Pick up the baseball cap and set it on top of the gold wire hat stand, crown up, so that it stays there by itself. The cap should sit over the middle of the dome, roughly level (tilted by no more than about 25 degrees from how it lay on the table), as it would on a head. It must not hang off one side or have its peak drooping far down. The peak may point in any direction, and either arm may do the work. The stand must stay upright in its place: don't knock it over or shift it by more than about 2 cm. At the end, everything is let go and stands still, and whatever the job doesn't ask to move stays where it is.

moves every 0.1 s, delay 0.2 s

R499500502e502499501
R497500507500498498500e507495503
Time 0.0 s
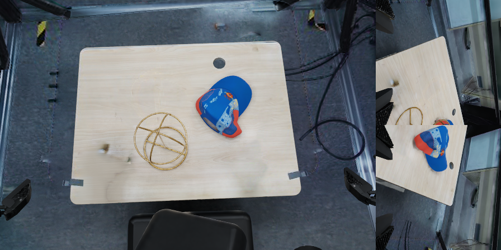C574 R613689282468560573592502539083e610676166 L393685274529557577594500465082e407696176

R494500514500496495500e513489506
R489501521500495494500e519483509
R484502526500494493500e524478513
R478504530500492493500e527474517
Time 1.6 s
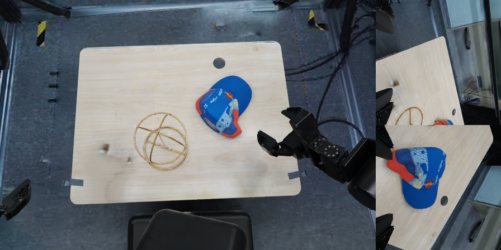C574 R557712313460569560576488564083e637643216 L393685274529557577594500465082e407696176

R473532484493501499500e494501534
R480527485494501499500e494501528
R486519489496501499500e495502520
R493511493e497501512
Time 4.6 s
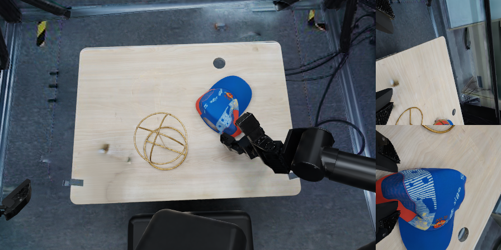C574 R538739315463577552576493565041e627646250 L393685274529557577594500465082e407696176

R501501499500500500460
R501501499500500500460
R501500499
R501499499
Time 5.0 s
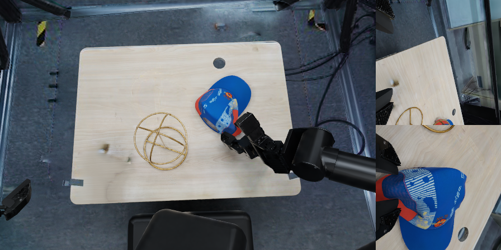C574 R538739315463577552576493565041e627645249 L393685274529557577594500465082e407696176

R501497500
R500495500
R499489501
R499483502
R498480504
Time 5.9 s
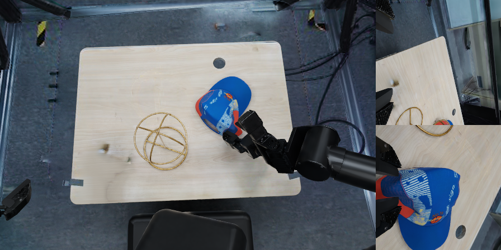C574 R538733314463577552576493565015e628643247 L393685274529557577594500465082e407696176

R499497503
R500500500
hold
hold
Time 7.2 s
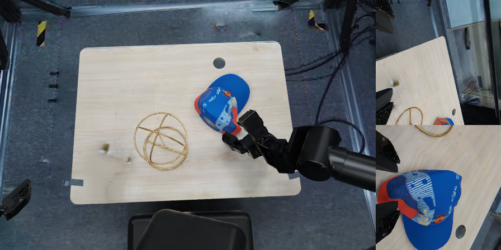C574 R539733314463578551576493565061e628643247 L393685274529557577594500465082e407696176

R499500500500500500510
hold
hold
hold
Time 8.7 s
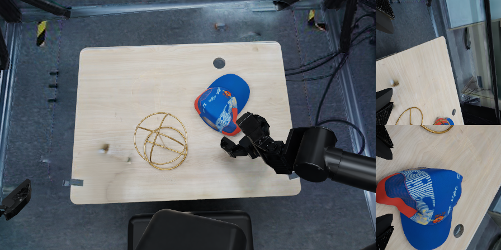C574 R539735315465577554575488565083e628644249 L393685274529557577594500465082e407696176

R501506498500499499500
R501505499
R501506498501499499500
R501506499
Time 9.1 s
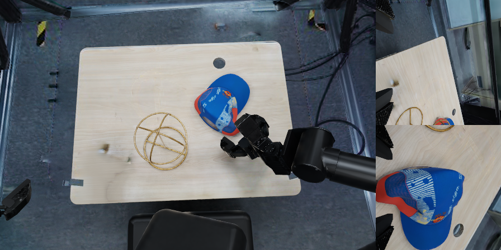C574 R539736315466576555574486566083e627645249 L393685274529557577594500465082e407696176

R500505498
R500503498
R501502498
R501502498
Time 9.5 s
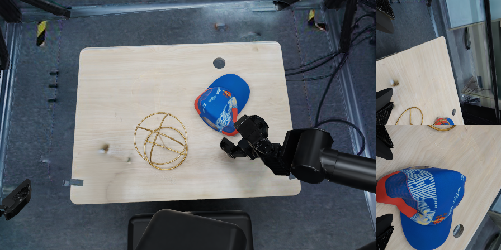C574 R539737315466576555574485566083e627645250 L393685274529557577594500465082e407696176

R501502499
hold
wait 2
R500501501500500500487
R499502502500500499487
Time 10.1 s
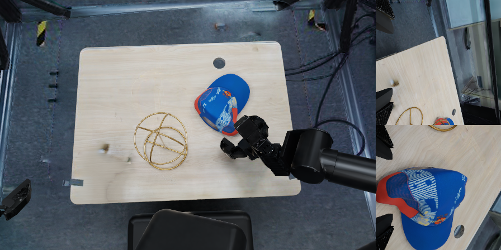C574 R539738315466576555574485566083e627645250 L393685274529557577594500465082e407696176

R499503502500500499489
R499503502500500500494
R499503502
R498503502
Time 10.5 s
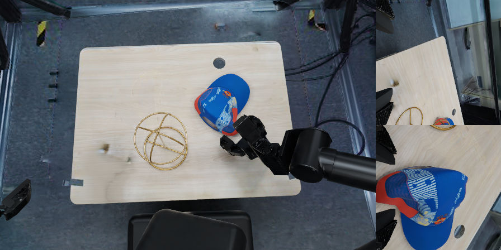C574 R539739316466576555574485566070e626645251 L393685274529557577594500465082e407696176

R498503502
R499502502
R499501501500500499460
R499500500500500499460
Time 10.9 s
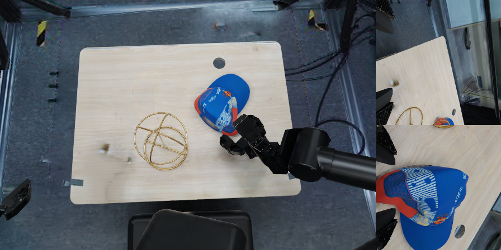C574 R539740316466576555574485566070e626646251 L393685274529557577594500465082e407696176

R499500500500500500464
R499500500500500500482
R499500500500500500488
R499500500500500500488
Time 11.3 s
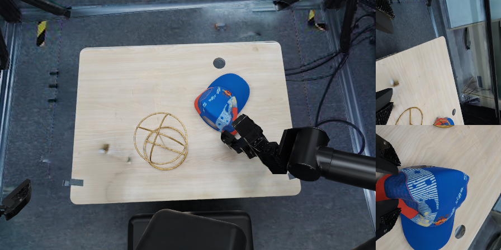C574 R538740316467576555574484566040e626646252 L393685274529557577594500465082e407696176

R500500500500500500488
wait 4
R500499500
R500498500
R500495500
R500493500
R499489502
R499487502
R500484502
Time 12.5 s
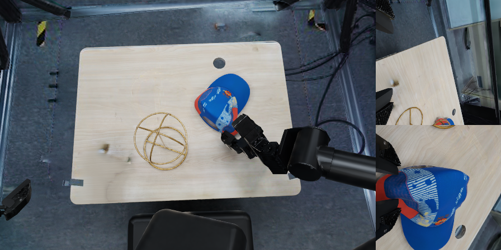C574 R538738316467577555574485566040e626645251 L393685274529557577594500465082e407696176

R500483502
R499486502
R499491502
R500496501
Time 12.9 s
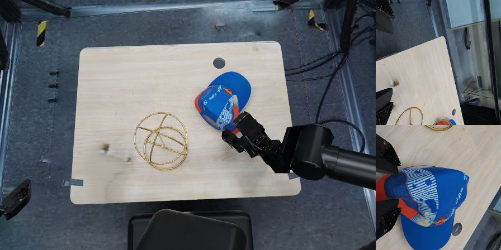C574 R538733316467577555574485566040e627643250 L393685274529557577594500465082e407696176

R500497501
R500498501
R500498501
R500498501
R500498501
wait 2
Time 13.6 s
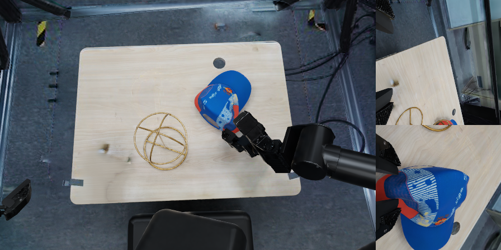C574 R538733316467576555574485566040e627643250 L393685274529557577594500465082e407696176

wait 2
R499496502501499500490e500498500
R495485506501496501490e501494499
R491471508501492502490e501488498
R489455512502489502490e502483496
R488444512502487502490e502480495
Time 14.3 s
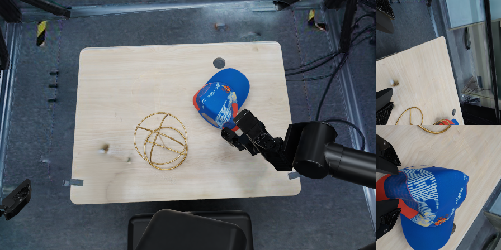C574 R536727317463576553570485570040e627640249 L393685274529557577594500465082e407696176

R489436508502486501490e502478493
R493432502502486500490e503477490
R497431496502487500490e503477487
R500435490501488500490e503479486
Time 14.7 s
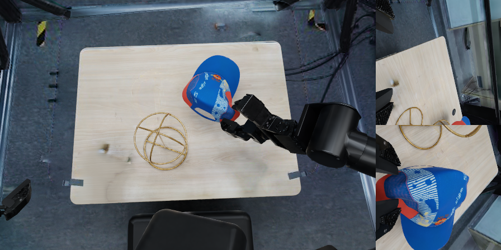C574 R532704319451575545554486583040e628632246 L393685274529557577594500465082e407696176

R501441486501490499490e503483487
R503451484501492499490e502487488
R503462486501494499490e502490490
R502478491500496499490e501494494
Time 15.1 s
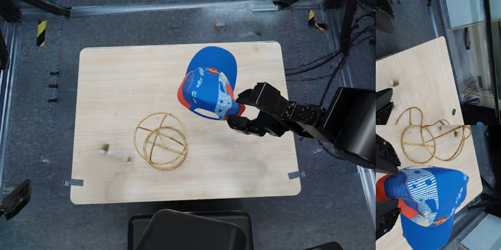C574 R533680312446575537540485590040e629625242 L393685274529557577594500465082e407696176

R500491496e500497498
hold
hold
hold
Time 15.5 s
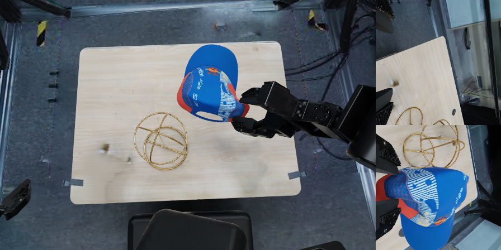C574 R533675310445576535537484592040e630623240 L393685274529557577594500465082e407696176

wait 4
R497498501500499501490e499499501
R489494504500496503490e497497505
R478489508500493505490e494495511
R470486509501489507490e491492516
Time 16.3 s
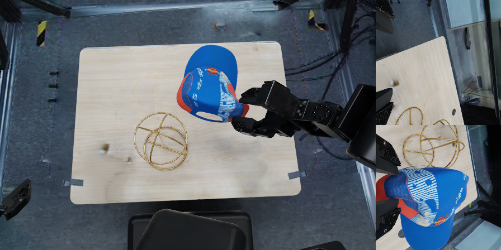C574 R531674310443575533535485593040e629622241 L393685274529557577594500465082e407696176

R464483508501484507490e489491518
R463484505501481506490e485490522
R463486502502478505490e483490524
R468491496501475503490e482491524
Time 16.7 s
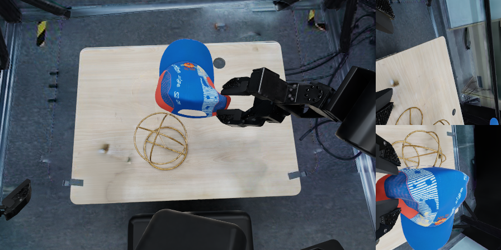C574 R517667313430568520514486598040e624619248 L393685274529557577594500465082e407696176

R473496491501474500490e480492524
R481502489502474498490e480493523
R489508486502475496490e481494520
R496512486502477494490e482496518
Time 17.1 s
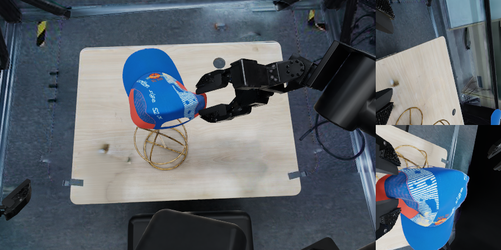C574 R506664309427568494476483596040e617615257 L393685274529557577594500465082e407696176

R500512487501480493490e484497515
R503510491501485495490e488498512
R503507496500491497490e493499506
R501504499500497499490e497500503
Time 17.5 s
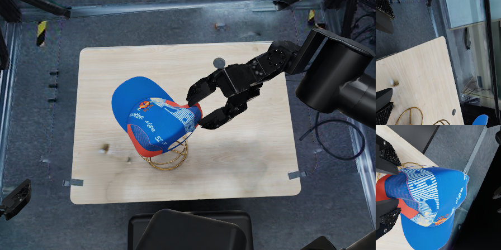C574 R506668303438574475448484584040e611614263 L393685274529557577594500465082e407696176

hold
hold
hold
hold
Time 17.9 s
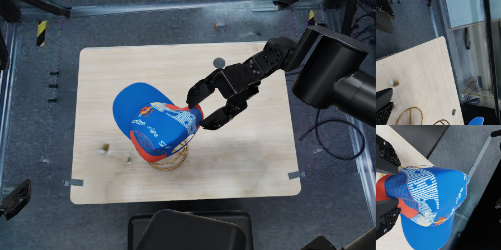C574 R506669303439575474445485582040e610614264 L393685274529557577594500465082e407696176

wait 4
R500506500
R500512500
R501515500
R501515500499500500490
R500515501
R500515501
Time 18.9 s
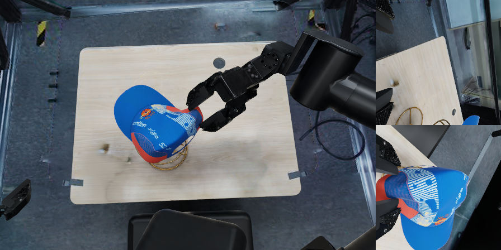C574 R506674303439575474445484582040e610615264 L393685274529557577594500465082e407696176

R500510501
R500510500
R500510500
R500511499
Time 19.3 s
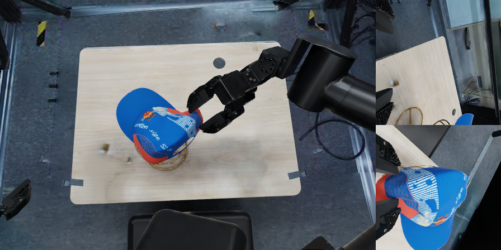C574 R506679304439575474446485582040e610617265 L393685274529557577594500465082e407696176

R500510499
R500509500
R500508500
R499507500
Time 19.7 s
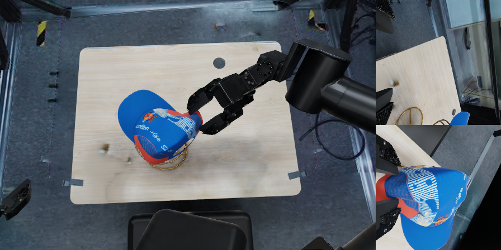C574 R506683304439575474445485582040e610619266 L393685274529557577594500465082e407696176

R499507500
R500506500
R500506500
R499505500
